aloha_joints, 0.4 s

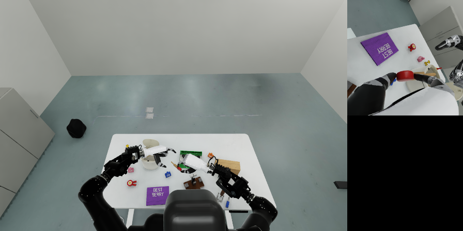R joints 39 -29 43 92 -110 1 25, 377 4 173, -16 83 -53, 51 53 68, 28, tips -25 133 202, -32 178 214, -39 127 163, -60 130 156, -81 134 150. L joints -77 44 -6 -74 58 -22 -27, 411 63 222, -51 -72 -47, 76 -63 14, 91, tips 26 91 187, 23 213 189, 37 127 148, 58 132 141, 79 136 135. Camera -72 22 1126, 69 1 -73, -2 -100 -3
[-1.341, 0.769, -0.104, -1.285, 1.005, -0.384, -0.474, 1.00, 0.026, 0.091, 0.187, 0.023, 0.213, 0.189, 0.037, 0.127, 0.148, 0.058, 0.132, 0.141, 0.079, 0.136, 0.135, 0.687, -0.498, 0.743, 1.602, -1.919, 0.011, 0.433, 0.30, -0.025, 0.133, 0.202, -0.032, 0.178, 0.214, -0.039, 0.127, 0.163, -0.060, 0.130, 0.156, -0.081, 0.134, 0.150]

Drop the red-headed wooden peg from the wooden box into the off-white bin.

[-1.338, 0.735, -0.095, -1.270, 0.999, -0.370, -0.467, 1.00, 0.026, 0.091, 0.187, 0.023, 0.213, 0.189, 0.037, 0.127, 0.148, 0.058, 0.132, 0.141, 0.079, 0.136, 0.135, 0.687, -0.498, 0.743, 1.602, -1.919, 0.011, 0.433, 0.00, -0.025, 0.132, 0.202, -0.032, 0.178, 0.214, -0.039, 0.127, 0.163, -0.060, 0.130, 0.156, -0.081, 0.134, 0.150]
